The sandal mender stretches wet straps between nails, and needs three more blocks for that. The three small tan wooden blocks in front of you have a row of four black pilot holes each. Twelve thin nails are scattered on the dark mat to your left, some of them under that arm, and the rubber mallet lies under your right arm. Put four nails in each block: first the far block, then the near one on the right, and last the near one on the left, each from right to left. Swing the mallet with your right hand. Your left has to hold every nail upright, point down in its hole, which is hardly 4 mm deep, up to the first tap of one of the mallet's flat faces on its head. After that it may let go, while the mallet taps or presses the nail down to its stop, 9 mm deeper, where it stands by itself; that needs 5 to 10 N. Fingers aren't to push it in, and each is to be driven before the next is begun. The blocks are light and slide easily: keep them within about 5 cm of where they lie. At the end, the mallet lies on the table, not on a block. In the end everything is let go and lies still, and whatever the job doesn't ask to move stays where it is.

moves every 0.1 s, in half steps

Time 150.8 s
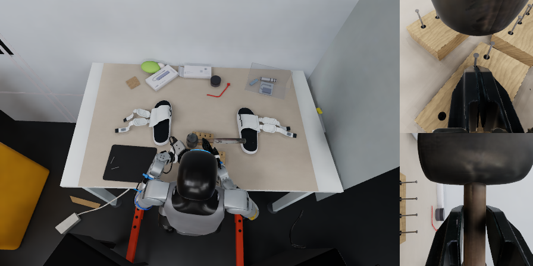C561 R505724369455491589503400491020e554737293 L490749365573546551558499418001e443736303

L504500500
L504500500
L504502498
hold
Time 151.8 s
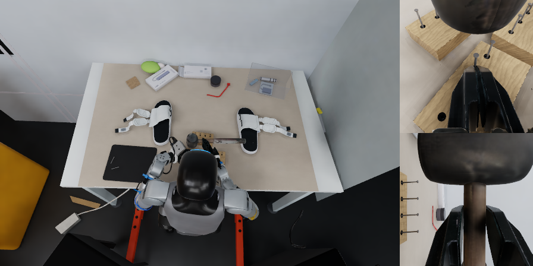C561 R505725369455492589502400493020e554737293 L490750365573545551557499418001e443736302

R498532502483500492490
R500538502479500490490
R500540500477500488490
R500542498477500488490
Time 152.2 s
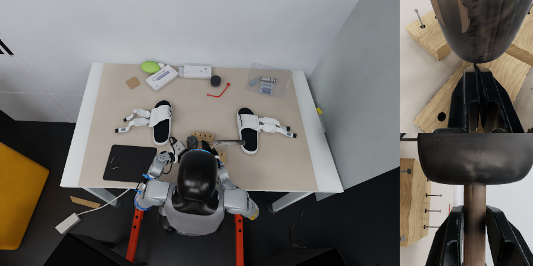C561 R505732369456506589496400505020e554737293 L490750365573545551558499418001e443736302

R500526498485500493490
R500516498491500495490
R500514498494500497490
R500512498494498497490
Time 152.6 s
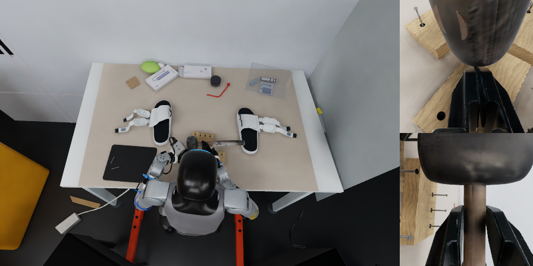C561 R505733369456509589496400508020e554737293 L490750365573545551558499418001e443736302

R500510498494498497490
R500510498494498497490
R500510498
R500510498
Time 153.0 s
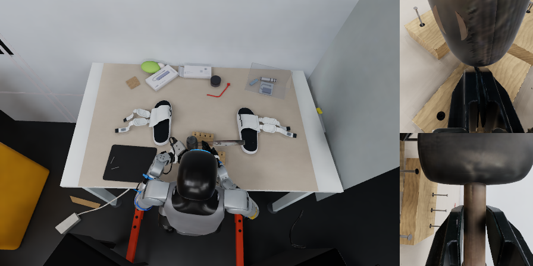C561 R505733369456510589495400508020e554737293 L490750365573545551558499418001e443736302

R500508500
R500508500
R500508500
R502506500
R502506500
R500506500
R500506500
R502506500
R500506498
R500504500
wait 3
L500498502500500500516
L500498502500500500516
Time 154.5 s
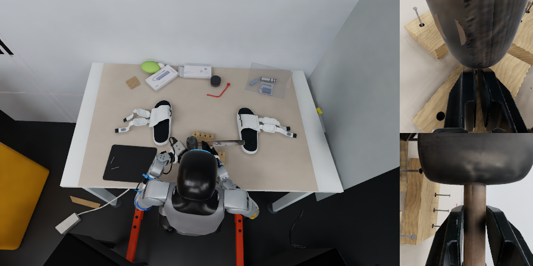C561 R505734369456511589494401509020e554737294 L490750365573545551557499418004e443736302

L500500502500500500512
R500496498
R500496498
R500496498
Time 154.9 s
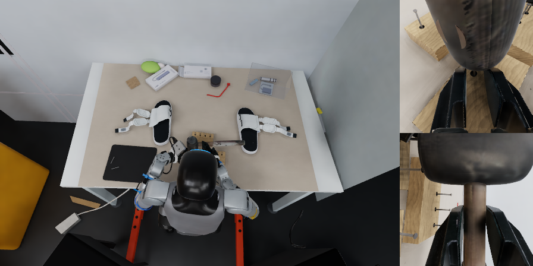C561 R505734370456512589494401510020e554737293 L490749365574545550557499418016e443736302

R498496498
R500498498 L489500495497502512500
R500502498498500500490 L479498490494504523500
R500512498492500497490 L446492483487508548500
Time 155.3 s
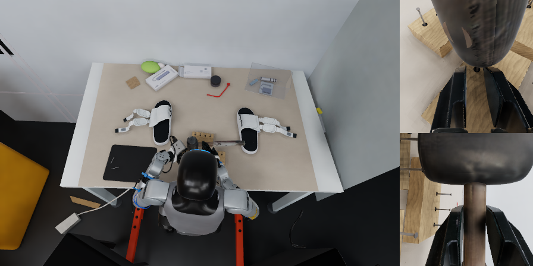C561 R505734369456512589494401510020e554737293 L488748365570552548555503417016e439733306

R500524496487500493490 L420488480480512562500
R502532496483500492490 L386482484475510573500
R503540494479500490490 L372482485473508571500
R503538494481500490490 L358482492473504567500
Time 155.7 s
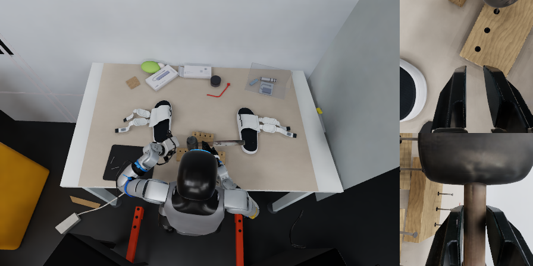C561 R505734370456514589493401513020e554737294 L469744363544582536543516411016e427718317

R503534494485500491490 L353480497474502563500
R503532494487500493490 L353480499477502555500
R503532494487500493490 L353478499481502550500
R502516498496500498490 L353482493483502546500
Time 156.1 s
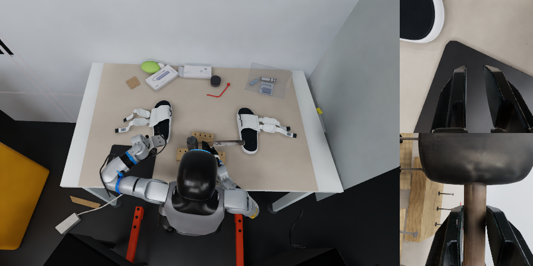C561 R505734370456515589493401513020e554737294 L443741361513597520535515407016e420698314

R500500500506500501490 L349480496487502546500
R500482502517500506490 L352484489488502543500
R498466504523500510490 L356486485490502541500
R498462504523500510490 L362498472490502537500e497478468
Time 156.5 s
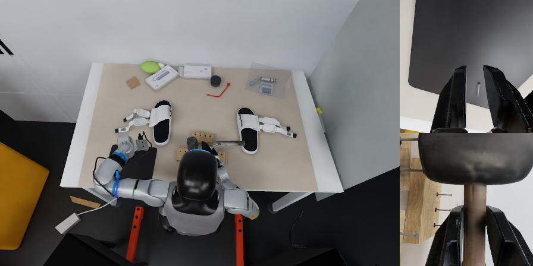C561 R505734369456510589495401509020e554737293 L418743354489599505530508405016e418689308

R498456504523500512490 L366502468492502535500e495498468
R498458502521502510490 L394512469493500525500
R498460500517502508490 L419524470490498517500
R496466496513502505490 L450522479489498509500
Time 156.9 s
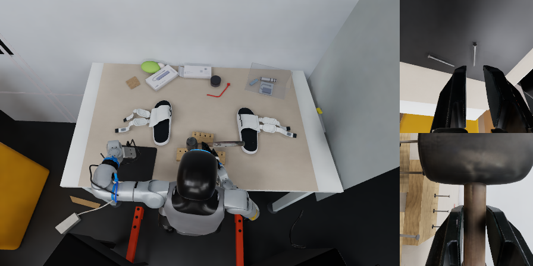C561 R505734368455508589495400506020e554737292 L404747347478597498528505404016e418690304

R491466493511500505490 L468518485491498507500
R487468489509500505490 L481506494496496504500
R487472487506500503490 L486500497
R489472493509502505490 L488494501
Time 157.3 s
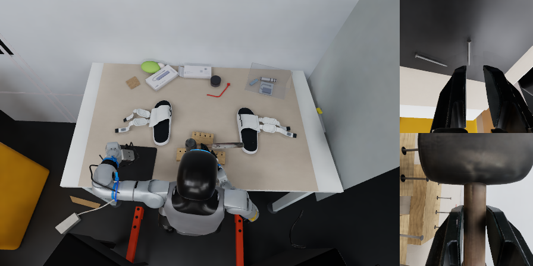C561 R504734366456510589495400508020e554737291 L401750345476597493528500404016e418690305

R494470499511500505490 L490492505
R496472502511500505490 L490492505
R498472502511500505490 L488492505
R496470504511500505490 L490494503
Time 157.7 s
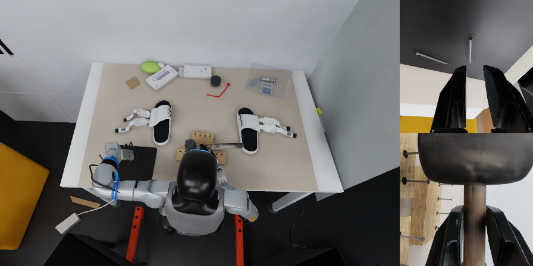C561 R503734366456510589495401509020e553738291 L400750345476597493529501404016e418690305

R498470504513500505490 L494496503
R498472504511500505490 L496496502
R498478502511502505490
R500486502506502503490
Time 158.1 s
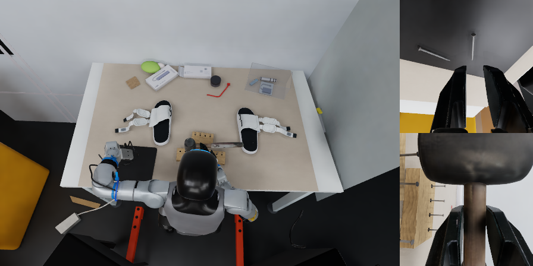C561 R502731366455506589496400504020e553738291 L400749346475597494530502405016e418690305

R500492502
hold
hold
L502510500
L504518500500502500500
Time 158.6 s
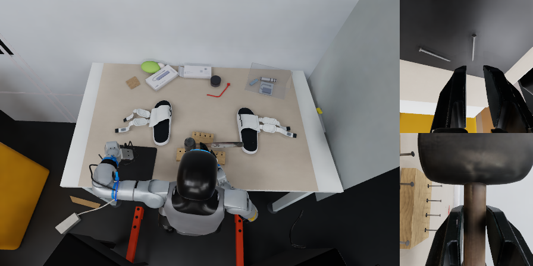C561 R502730366456505589496400503020e553738291 L400749346475597494530502404016e418690306

L502528498
L501536494
L497532494
L495528492
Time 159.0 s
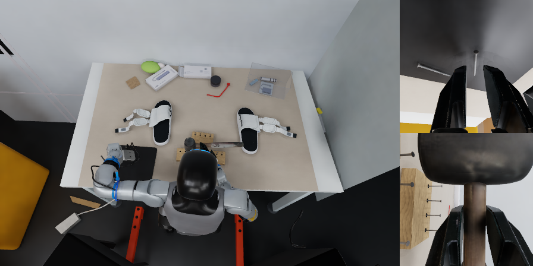C561 R502730366456505589497400504020e553738291 L401754346476597495529502404016e418693306

L495520494
L498516496
L498508496
L498504498
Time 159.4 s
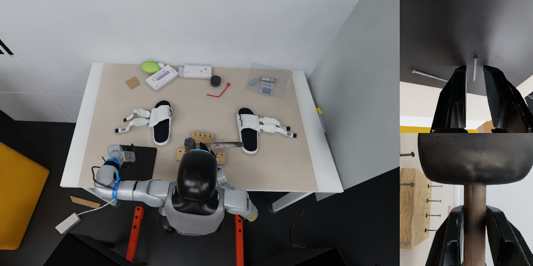C561 R502730366456505589497400504020e553738291 L401756346475597495529502404016e418695306

L500504498
L500504498
L500504498
L500504498
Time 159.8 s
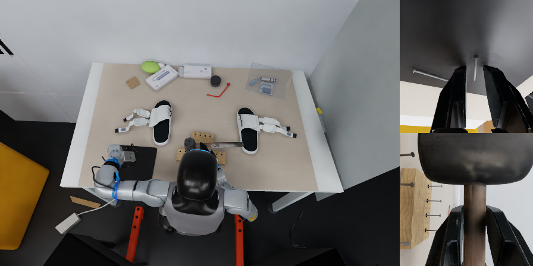C561 R502730366456505589497400504020e553738291 L400756346475597495529502404016e418695306

L500504498
L500504498
L500504498
L502504498
L502504496
L502504496
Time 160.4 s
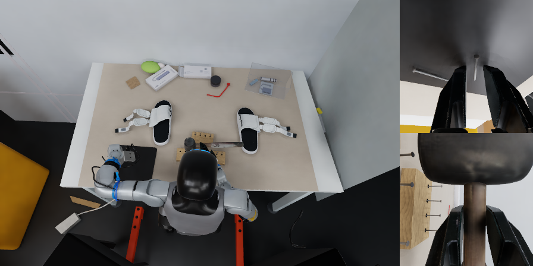C561 R502730366456505589497400504020e553738291 L400756346475597495529502404016e418695306

L502502498
R500494500 L502504498498502500484
R500488500504500502490 L502504496498500500484
R498476502511500505490 L502504498498502500494
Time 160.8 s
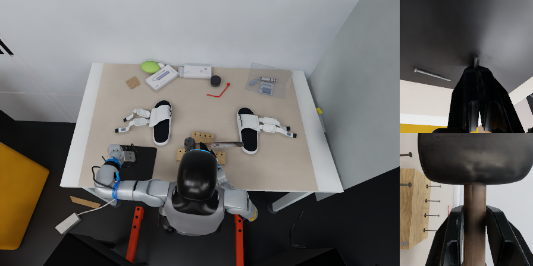C561 R502729366455504589497400503020e552738291 L400756347474596495529503404001e418695306

R496468504515500509490 L504502496
R489466509521500510490 L504496496501498494500
R485468512523500510490 L504490498505496491500
R483480514519500508490 L508478501512492483500
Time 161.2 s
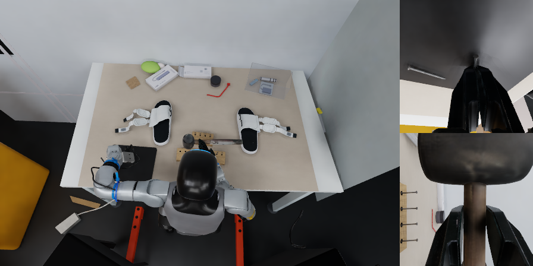C561 R501723367456490589503401490020e551739293 L400756344476597495530502405001e418694305

R481490512513500505490 L513468511518490480500
R485498510506500501490 L525446524531488471500
R489500507 L536428540543486465500
R494504505 L565410548554484454500
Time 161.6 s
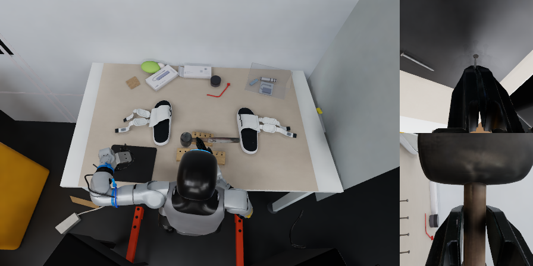C561 R498722369456485589505401486020e548740295 L403750343494600506541508409001e417693297

R496502502 L586396553559484450500
R498504502 L611400547559486446500
L625408543555488446500
L641428538549494449500
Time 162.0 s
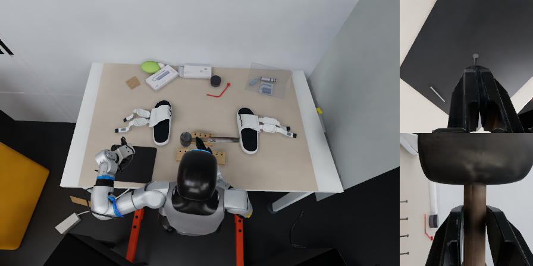C561 R498722369456485589505401486020e548740295 L421736349523589538556520419001e418700288

L646442533543496451500
L652466531535500454500
L652482527531502455500
L651506523524506455500
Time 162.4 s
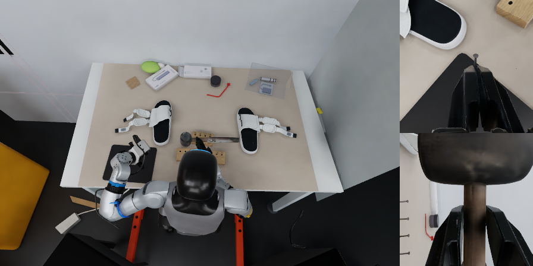C561 R498722369456486589504401486020e548740295 L446730356545567559563522426001e421712289

L649522521520508456500e525564524
L647540523514514456500e529560527
L647550523511518455500
L629552523507520455500
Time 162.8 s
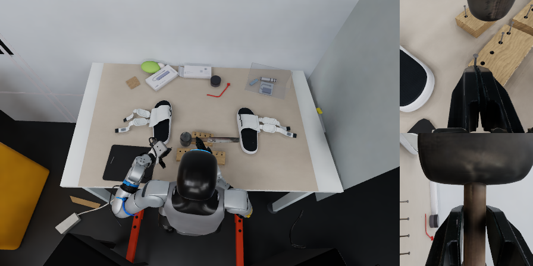C561 R498722369456486589504401486020e548740295 L468735361563548562565513425001e426722293

L609552523504520459500
L576540516499518470500
L554528513498516476500
L530518503499512488500
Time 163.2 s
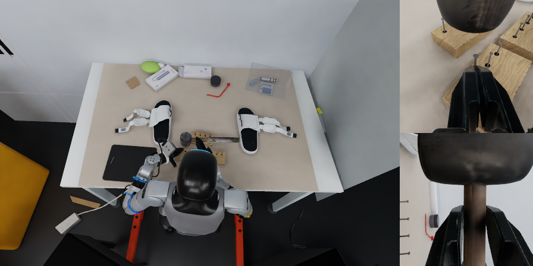C561 R498722369456486589505401486020e548740295 L482745365576533556560498420001e434730297

L518514500501508494500
L510504497504506498500
L508496499504504500500
L508492499504504500500
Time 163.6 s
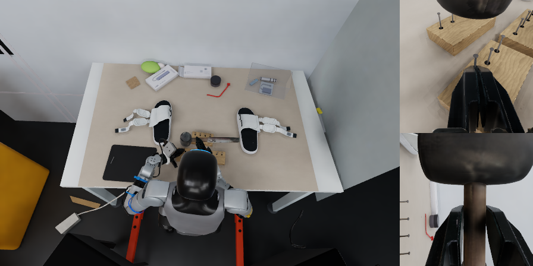C561 R498722369456486589504401486020e548740295 L483747365577533555559497419001e435731297

L508492497504504500500
L508490497504504500500
L508490499504504498500
L508490499
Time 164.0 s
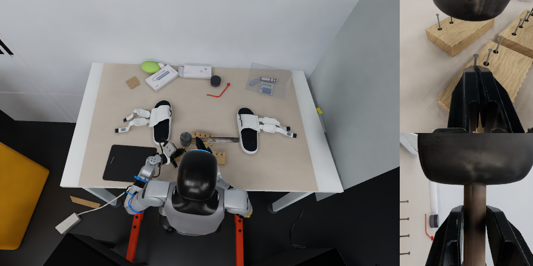C561 R498722369456486589504401486020e548740295 L483747365578532554558498419001e435731297

L506494499
L504496500
hold
hold
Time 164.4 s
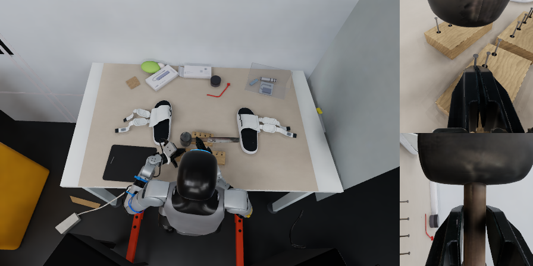C561 R498722369456486589504401486020e548740295 L484746365578531554557498418001e435731298

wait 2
R500502500
R502506500496500498490
R502508500 L500504500
R502508500494500499490 L500506500
R502506500496500498490 L500508500
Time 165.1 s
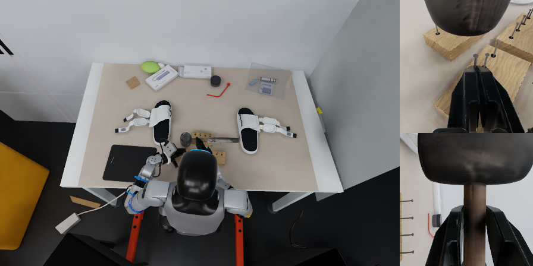C561 R498723369456489589503401489020e548740295 L484746365579531554557498418001e435731298

R502508502494500499490 L498512500
L498510500
L498510500
R502496500 L498508500
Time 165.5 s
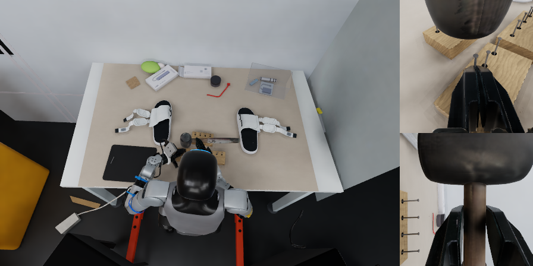C561 R498725369455491589503400492020e548740295 L484747365579531554557498418001e435732298

R504496500 L498506500
R504496500 L498504500
L498504500
L498504500
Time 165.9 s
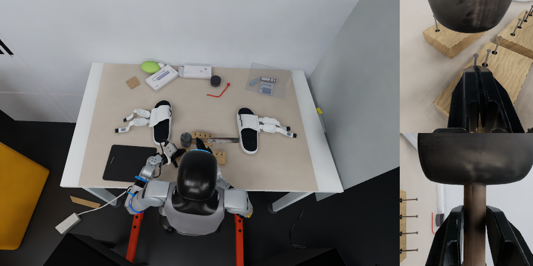C561 R498724370456491589503400491020e548740295 L484748365578531554557498418001e435732297

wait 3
R500502500
R500504500498500498490
R500512500494500497490
R498520500489500493490
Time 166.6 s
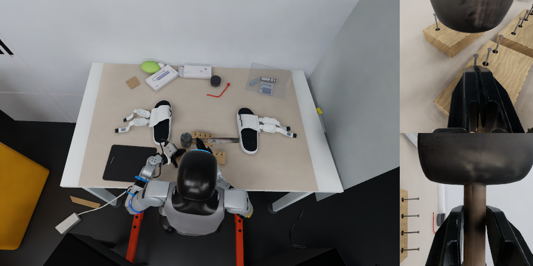C561 R498725370456493589502400493020e549740295 L484748365578531554557498418001e435732297

R498530500483500492490
R498536500479500490490
R498542498477498488490
R500544496474498487490
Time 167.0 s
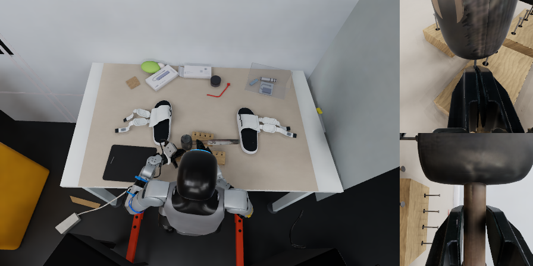C561 R498731370456506590496400505020e549739295 L484748365578531554557498418001e435732297

R498530498483498492490
R498518498491500495490
R498516498494500497490
R498516496494500497490
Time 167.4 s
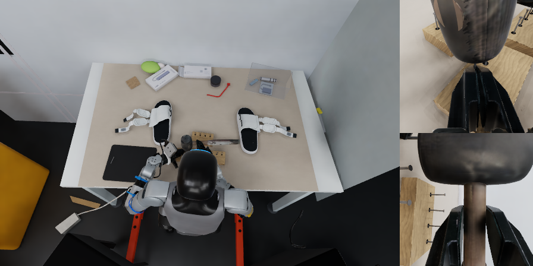C561 R498732370456509589496400508020e549739296 L484748365578531554557498418001e435732297

R498516496494498497490
R498516498493498495490
R498514498496500496490
R498514498496500496490
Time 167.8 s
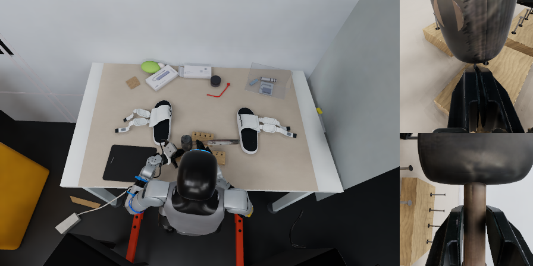C561 R498732370456509589496400508020e549739296 L484748365578531554557498418001e435732297

R500514498
R500512498
R500510498
R500508498
R500508498
R500506500
R500506500
R500506500
hold
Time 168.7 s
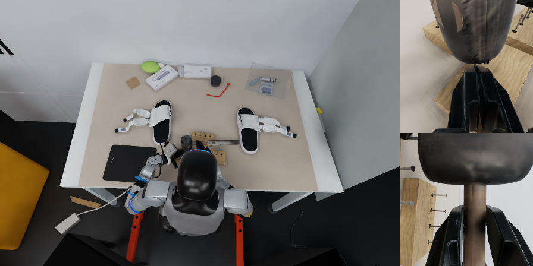C561 R498732370456509589495400508020e548740296 L483749365578532554558498418001e435732297

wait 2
L500498500502500500516
L500498500502500500516
L500500500500500500512
R500494500
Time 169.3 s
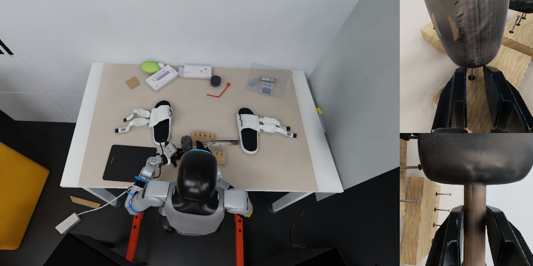C561 R498734370457511589494401510020e548740296 L484748365579531553556498417015e435732297

R500494500
R500494500
R500494500
R500496498500498502490 L492500497493504511500
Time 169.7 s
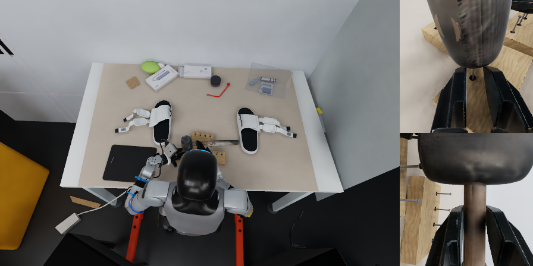C561 R499734370457511589494401510020e549739296 L484748365578532553557499418016e434731298

R498500498498498500490 L485498491486510522500
R498510496492500497490 L464496484470518543500
R500520496487500493490 L447494477458524557500
R502528496483500492490 L423494478453524569500
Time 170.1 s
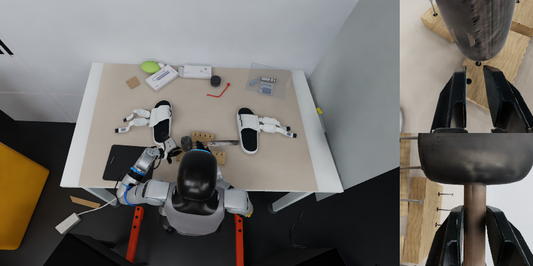C561 R498734370457514589494401512020e549739296 L479745365574553542548502412016e428724306

R503536494481500490490 L409496477449518574500
R503534494483500492490 L391496481454512577500
R503532494485500491490 L376496485456508579500
R504530496487500493490 L352496489460502581500
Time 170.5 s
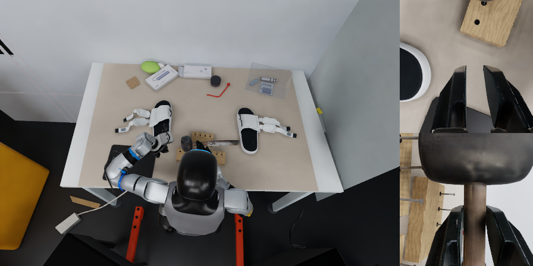C561 R498734370457516589493401514020e549739297 L464741363544588517534501406016e422703320

R504530496487500493490 L335494495466498584500
R502514498498500498490 L320498494472490579500
R500498500508500501490 L314498493478486575500
R500480502517500506490 L312502491485474566500
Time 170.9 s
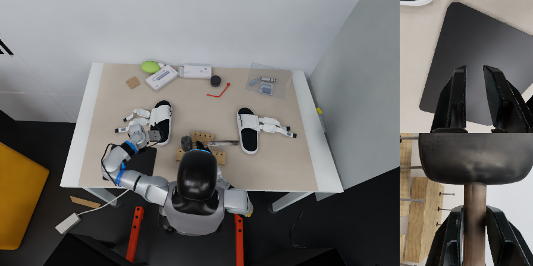C561 R498734370456514589494401513020e549739296 L433739362496600501534502406016e422690321

R498464504525500509490 L314502491490468559500
R498458504525500511490 L321514482495448545500
R499456506523500512490 L324522474496432535500e503506506
R498458504519502510490 L360530472499418514500e508518521
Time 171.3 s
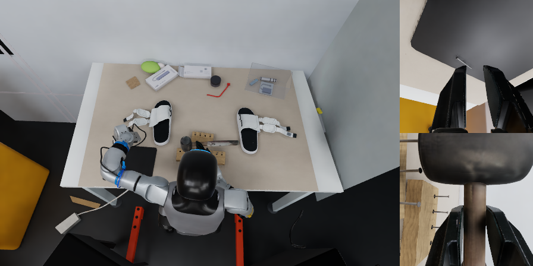C561 R498733369455508589495400506020e549739295 L406742360473596491557508418016e422691321

R498462502515502509490 L394538469498412498500
R494468497511502505490 L432534469499422490500
R491470491510502503490 L453520477501434488500
R487472487508502503490 L470506481501454492500
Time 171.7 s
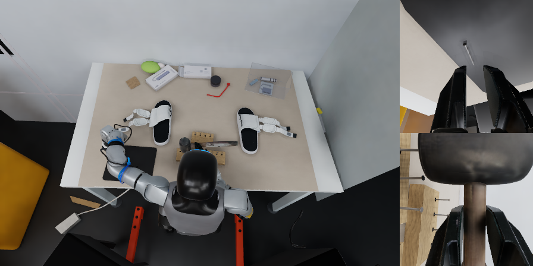C561 R496733368454509589495400507020e548740294 L396748357483597482582504444016e425696327

R486472485507502505490 L480502486499468494500
R491468493509502505490 L482496486500480500500
R496468498511502505490 L485494488498488502500
R500470504513502507490 L485492488498490504500
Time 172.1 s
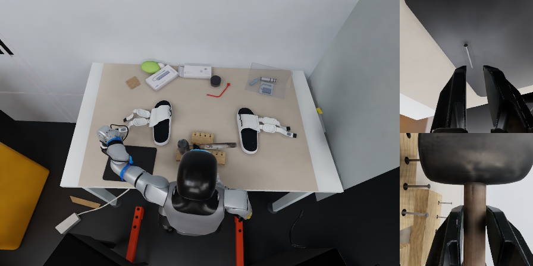C561 R495733365454511588493401509020e547740293 L395749357489598482588501453016e427698330

R501470506511502507490 L485494488498490504500
R501470506511502507490 L487494489498492504500
R501470506511502507490 L489494491498494502500
R502474504511502505490 L493496495
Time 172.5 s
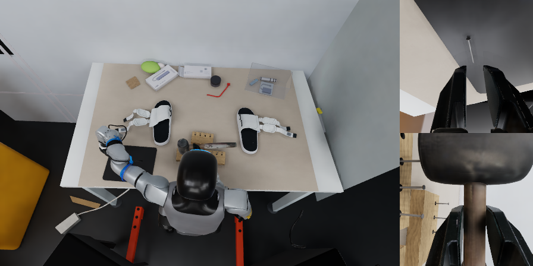C561 R495732366455508589495400507020e547740293 L394749355489597481590502456016e427698330

R502480504508502503490 L496498496
R502488502
R500494502
hold
